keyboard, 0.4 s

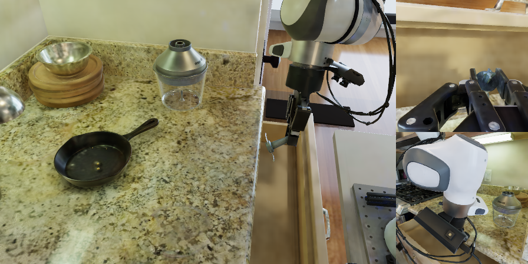R 212 494 618, -12 94 -32, -12 -33 -94, 27. Camera 517, 0 61 79, 100 0 0

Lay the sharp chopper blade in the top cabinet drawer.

> d1 f56 k1 e2 j1 x27
